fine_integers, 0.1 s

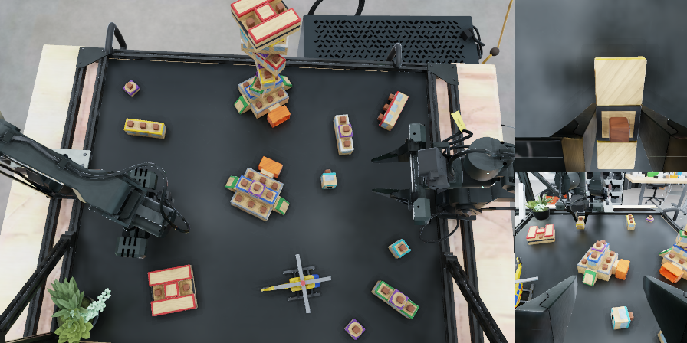R 2 -236 201, 1 94 -33, 100 -1 0, 56. L -82 258 35, -2 0 -100, -100 1 2, 31. Camera -223 -13 959, 28 2 -96, 5 -100 0
222,-23581,20121,-14637,-14480,-10295,5640,-8195,25784,3488,21970,-22253,-203,3118

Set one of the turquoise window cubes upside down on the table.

219,-23574,20103,-14642,-14486,-10288,5724,-8256,26409,3410,22197,-22508,-291,0
